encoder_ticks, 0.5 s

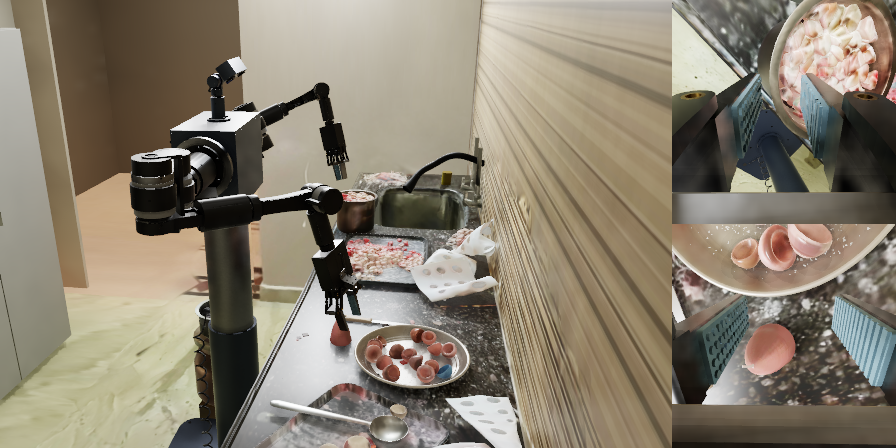R joints -2 12 -117 82 74 65, 412 -343 99, 26 8 -96, -41 -90 -18, 57. L joints -24 -32 -100 82 -104 151, 294 635 202, 24 -22 -95, 70 -63 32, 26. Camera 522 -1713 857, -10 93 -34, 99 11 0
2020,2187,720,2986,2885,2792,57,1775,1679,907,2981,869,3762,26

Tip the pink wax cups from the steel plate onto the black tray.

1848,2045,1097,3534,2752,2070,24,1775,1679,907,2981,869,3762,28
